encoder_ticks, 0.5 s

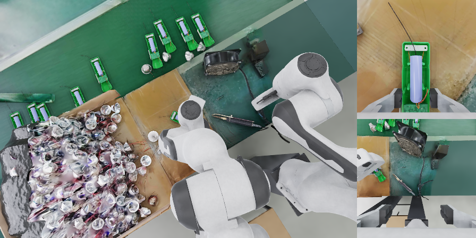R joints -1 -38 -1 -159 0 120 45, 325 -205 296, -3 0 -100, -1 -100 0, 78. L joints -14 23 -2 -145 4 168 -9, 425 71 28, 0 0 -100, 57 -82 0, 39. Camera 295 186 1248, 13 -7 -99, -51 -86 -1
2040,1620,2042,236,2049,3414,2555,78,1890,2310,2026,393,2095,3961,1941,39

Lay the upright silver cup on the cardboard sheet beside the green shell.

2040,1620,2042,236,2049,3414,2555,78,1892,2298,2023,391,2093,3951,1942,53
